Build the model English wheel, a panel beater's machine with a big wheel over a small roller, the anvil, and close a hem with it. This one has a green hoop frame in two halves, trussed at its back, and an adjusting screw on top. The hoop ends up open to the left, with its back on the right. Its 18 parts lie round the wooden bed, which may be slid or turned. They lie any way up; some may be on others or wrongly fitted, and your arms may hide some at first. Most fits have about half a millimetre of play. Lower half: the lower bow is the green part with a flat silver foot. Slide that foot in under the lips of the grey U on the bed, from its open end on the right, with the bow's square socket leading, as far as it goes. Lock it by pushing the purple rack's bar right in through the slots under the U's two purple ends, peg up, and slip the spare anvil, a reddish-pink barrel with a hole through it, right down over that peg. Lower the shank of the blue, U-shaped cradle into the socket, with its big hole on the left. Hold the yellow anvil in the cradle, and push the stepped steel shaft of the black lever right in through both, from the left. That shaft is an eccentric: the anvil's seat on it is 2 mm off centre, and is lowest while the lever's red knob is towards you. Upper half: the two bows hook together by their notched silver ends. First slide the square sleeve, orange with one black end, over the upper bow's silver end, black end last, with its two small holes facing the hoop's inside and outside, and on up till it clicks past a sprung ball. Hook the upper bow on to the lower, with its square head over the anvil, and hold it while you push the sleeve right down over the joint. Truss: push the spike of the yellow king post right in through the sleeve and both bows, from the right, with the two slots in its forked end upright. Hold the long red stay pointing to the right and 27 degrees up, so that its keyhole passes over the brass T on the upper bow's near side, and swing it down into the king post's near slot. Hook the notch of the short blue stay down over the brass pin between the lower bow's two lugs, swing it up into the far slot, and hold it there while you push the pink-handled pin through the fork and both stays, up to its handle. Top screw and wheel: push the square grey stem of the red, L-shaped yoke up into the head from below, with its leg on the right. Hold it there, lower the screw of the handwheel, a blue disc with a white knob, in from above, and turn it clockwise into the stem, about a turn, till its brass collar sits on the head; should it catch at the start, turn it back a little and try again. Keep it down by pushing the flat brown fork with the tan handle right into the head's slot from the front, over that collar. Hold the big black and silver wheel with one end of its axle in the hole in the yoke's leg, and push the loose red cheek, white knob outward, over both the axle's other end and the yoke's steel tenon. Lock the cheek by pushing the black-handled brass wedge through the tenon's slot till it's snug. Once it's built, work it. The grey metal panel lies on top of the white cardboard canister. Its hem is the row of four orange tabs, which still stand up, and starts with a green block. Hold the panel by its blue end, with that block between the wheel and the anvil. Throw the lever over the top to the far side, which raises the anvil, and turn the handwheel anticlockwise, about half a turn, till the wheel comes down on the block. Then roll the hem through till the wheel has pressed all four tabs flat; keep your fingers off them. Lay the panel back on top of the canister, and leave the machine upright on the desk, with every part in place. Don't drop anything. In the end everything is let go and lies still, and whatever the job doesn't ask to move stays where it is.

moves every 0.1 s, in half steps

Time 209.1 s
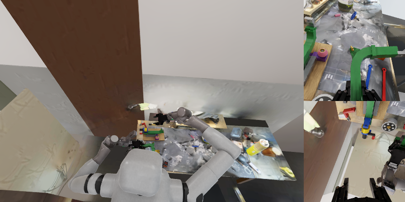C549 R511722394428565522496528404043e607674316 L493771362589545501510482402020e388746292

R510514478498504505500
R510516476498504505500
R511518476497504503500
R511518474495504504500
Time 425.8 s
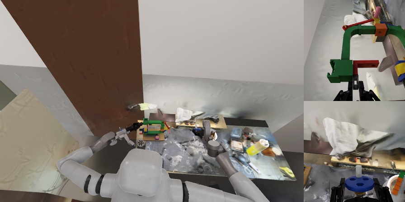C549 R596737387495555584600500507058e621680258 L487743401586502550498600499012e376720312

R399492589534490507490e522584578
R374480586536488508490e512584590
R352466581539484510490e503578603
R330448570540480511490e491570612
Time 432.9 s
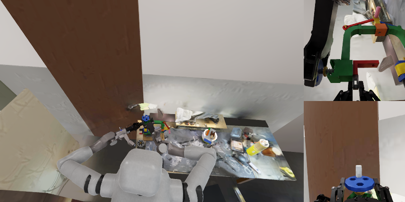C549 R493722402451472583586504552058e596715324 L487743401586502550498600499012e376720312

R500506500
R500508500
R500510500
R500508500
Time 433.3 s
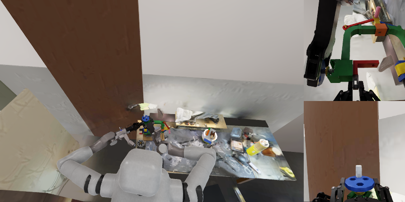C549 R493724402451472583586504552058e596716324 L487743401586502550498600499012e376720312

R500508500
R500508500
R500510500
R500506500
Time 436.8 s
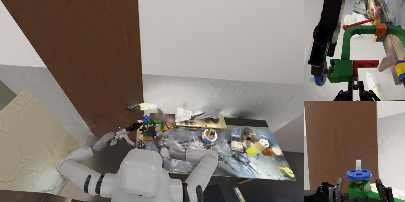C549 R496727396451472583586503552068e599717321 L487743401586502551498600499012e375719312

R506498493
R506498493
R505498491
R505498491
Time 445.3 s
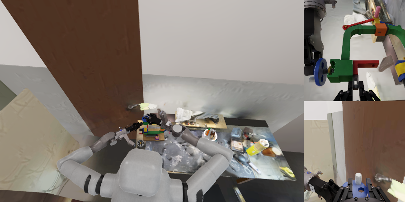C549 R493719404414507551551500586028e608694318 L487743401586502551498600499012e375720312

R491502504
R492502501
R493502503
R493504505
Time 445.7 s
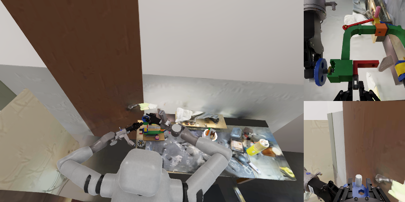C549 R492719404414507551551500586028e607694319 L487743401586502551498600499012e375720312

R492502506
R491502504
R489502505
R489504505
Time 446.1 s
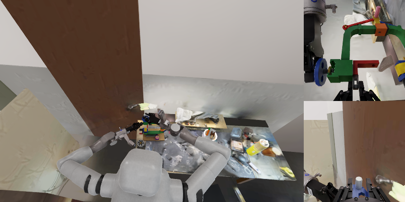C549 R490719405414506551551500586028e606694320 L487743401586502551498600499012e375720312

R491502504
R494502502
R496502502498500501495
R498504501498500501495
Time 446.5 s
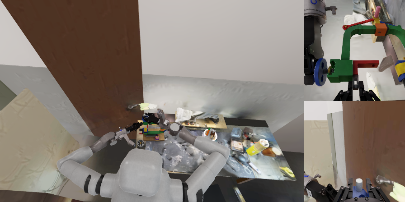C549 R489719406414506551551501586025e605694321 L487743401586502551498600499012e375720312

R500504500499500498494
R500502500499500498494
R500500500500498500495
hold
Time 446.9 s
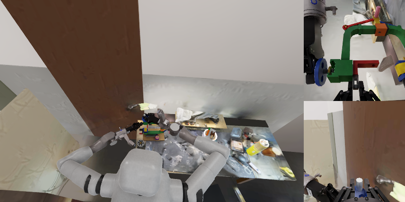C549 R489720406414507550550501586019e605694321 L487743401586502551498600499012e375720312

hold
hold
hold
R497502499500500500495
R497500499500500500495
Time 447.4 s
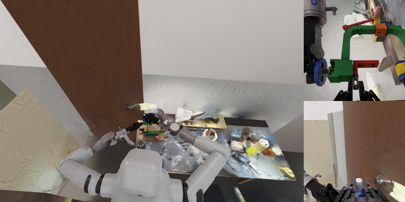C549 R489720406414507550550501586016e605695321 L487743401586502551498600499012e375720312

R499500498500500500494
R500500500500500500495
R500500500500500500495
R500500500500500500495
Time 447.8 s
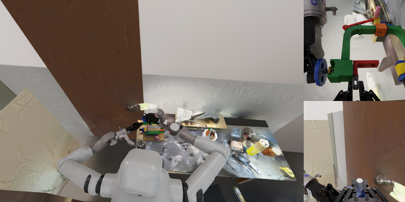C549 R489720406414507550550501586013e605695321 L487743401586502551498600499012e375720312

R500500500500500500495
R500502500500500500507
hold
hold
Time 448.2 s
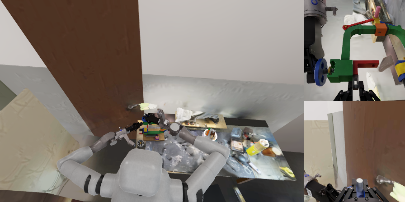C549 R489720406414506550550501586013e605695321 L487743401586502551498600499012e375720312

hold
R503500501
R507500501
R510500502
R510500504
R510500504
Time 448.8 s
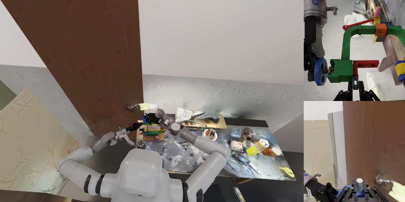C549 R491720406414507550550501587013e605695321 L487743401586502550498600499012e376720312

R512500502
R512500502
R511502500
R511502500
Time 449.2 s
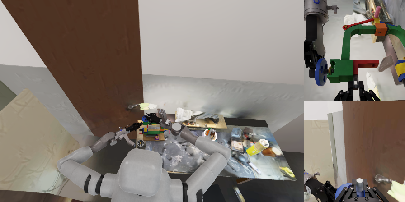C549 R493720407414507550550501587013e606695320 L487743401586502550498600499012e376720312

R509500501
R508500499
R510500498
R509502496
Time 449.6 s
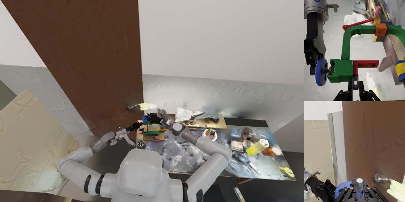C549 R494720406414507550550501587013e607695319 L487743401586502551498600499012e376720312

R509502496
R507500497
R507500497
R508502494
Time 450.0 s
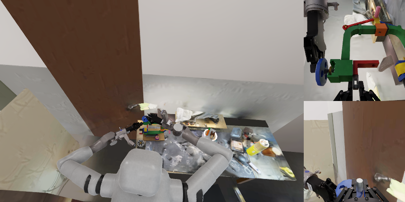C549 R495720405414506550550501587013e608695318 L487743401586502551498600499012e376720312

R508502494
R508502494
R507502495
R506502493
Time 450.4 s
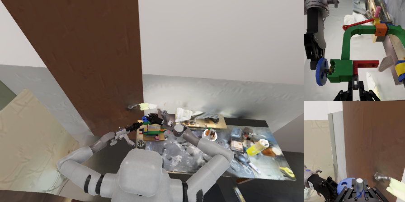C549 R496720404414506550550501587013e609695316 L487743401586502551498600499012e376720312

R506502493
R505502491
R505502491
R504500494
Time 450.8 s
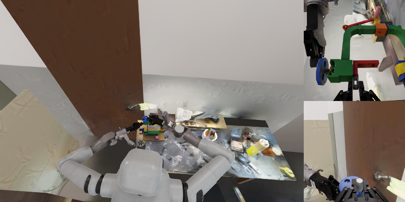C549 R497720403414506550550501587013e610694315 L487743401586502551498600499012e376720312

R501500493
R501500491
R502502490
R502502488
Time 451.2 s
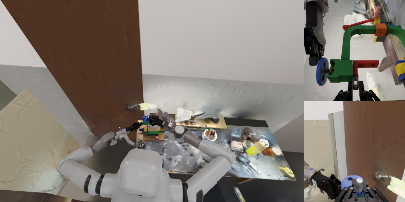C549 R497720401414506550550501586013e610694314 L487743401586502550498600499012e376720312

R501500493
R499500494
R497500493
R496500491
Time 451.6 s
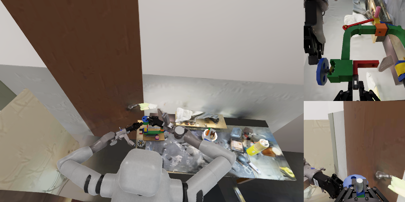C549 R497721400414506550551501586013e611694314 L487743401586502550498600499012e376720312

R497500488
R498500490
R497500493
R495500493
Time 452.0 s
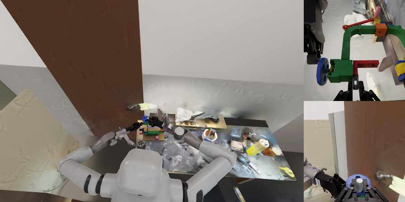C549 R497721398414506550550501586013e611694313 L487743401586502550498600499012e376720312

R492500492
R492500491
R494500492
R493500494
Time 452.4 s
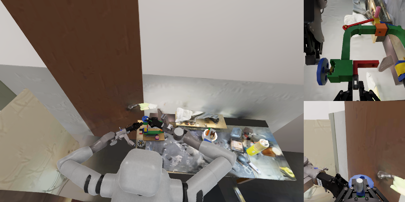C549 R496721397414507550551501586013e611694313 L487743401586502550498600499012e376720312

R493500494
R490500491
R488500492
R491500495
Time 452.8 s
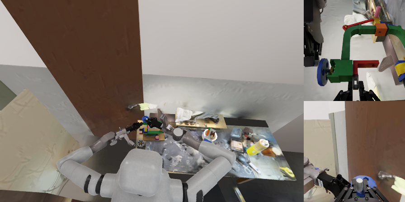C549 R494721397414507550551501586013e611695314 L487743401586502550498600499012e376720312

R492500497
R490500498
R488498497
R488498497
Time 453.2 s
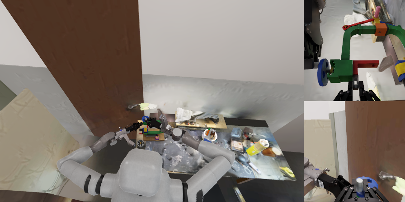C549 R493721397414507551551501586013e610695314 L487743401586502551498600499012e375720312

R492498497
R494498496
R496498495
R496498495
R496498495
R496498495
R496498495
R497498497
R497498497
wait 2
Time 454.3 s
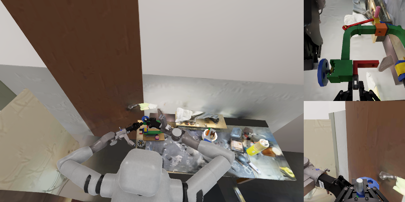C549 R492721396414507550551501586013e610695315 L487743401586502550498600499012e375719312

hold
hold
hold
hold
R496500502
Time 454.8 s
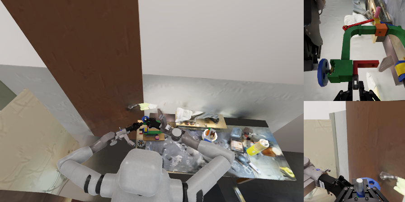C549 R492721396414507550550501586013e610695315 L487743401586502550498600499012e375719312

R492500501
R492500501
R494498501
R493498503
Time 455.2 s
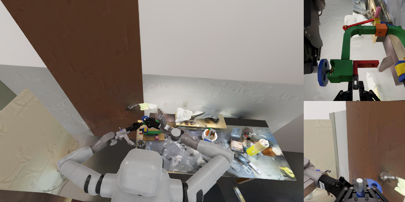C549 R490721396414507550550501586013e609695316 L487743401586502550498600499012e375720312

R492500506
R492500506
R491498504
R500500500
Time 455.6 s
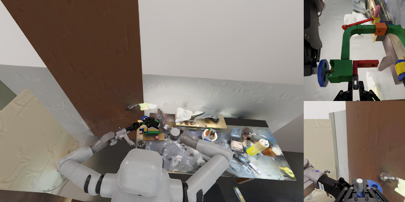C549 R489721397414507550551500586013e608695317 L486743401586502551498600499012e375720312

R500500500
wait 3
R502500499
R506500499
R510500498
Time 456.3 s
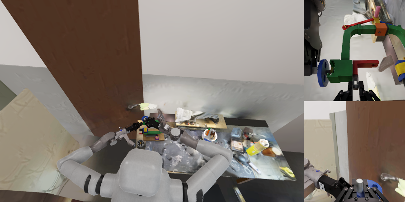C549 R490721397414507550550501587013e609695317 L487743401586502550498600499012e375720312

R508500499
R509502501
R512502502
R514502503
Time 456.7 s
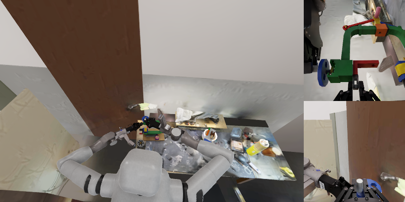C549 R491721396413506550550501587013e609695315 L487743400586502550498600499012e375720312

R510502502
R510502504
R511502506
R514502507
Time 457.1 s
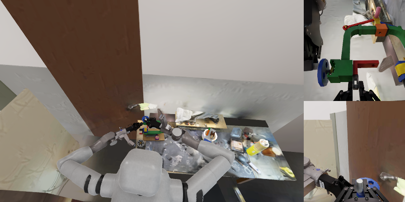C549 R492721396413506549550501587013e610695315 L487743400586502550498600499012e375720312

R511502506
R509502507
R507502506
R507502506
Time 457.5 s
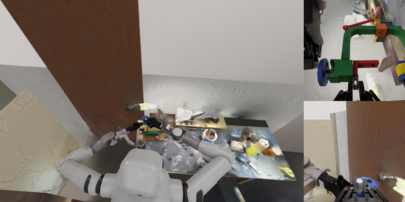C549 R493721396413506550550501587013e610695314 L487743401586502550498600499012e375720312

R507502506
R504502505
R504502505
R504502505
R504502505
R504502505
R504502505
R503502503
hold
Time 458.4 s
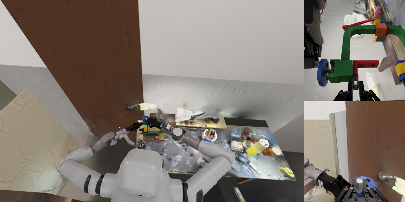C549 R493721397414506550550501587013e610695314 L487743401586502551498600499012e375720312

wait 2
R497502499
R495502498
R491500495
R489500494
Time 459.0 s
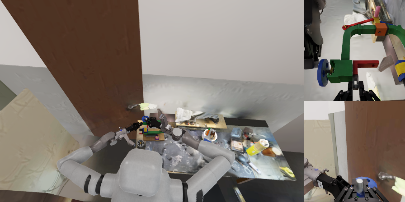C549 R493721397414506551551501586013e610695315 L486743401586502551498600499012e375719312

R489500494
R487500495
R484500494
R500500500500500500500
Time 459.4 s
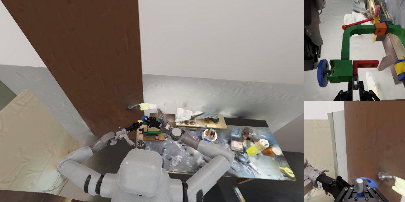C549 R492721398415507551552501586013e610695315 L486743401586502551498600499012e375719312

R500500500
hold
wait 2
R502500499
R506500498
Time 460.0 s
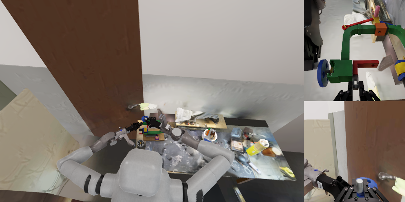C549 R492721397414507551551501586013e610695315 L486743401586502551498600499012e375719312

R510500498
R508500499
R508502503
R509502505
